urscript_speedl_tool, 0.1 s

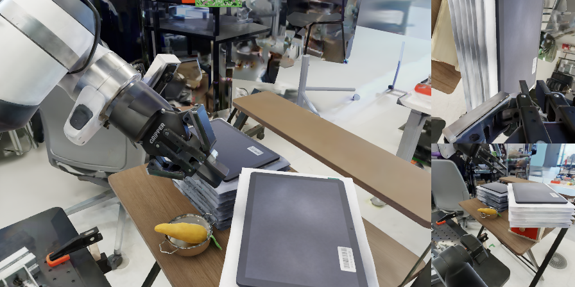R 1 302 419, 78 57 -27, 57 -82 -9, 16. Camera 572, 0 51 86, 100 0 0

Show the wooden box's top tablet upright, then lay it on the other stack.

speedl(in_tool([0.007, -0.065, 0.056, 0.00, 0.00, 0.00]), a=5)
rq_move(208)
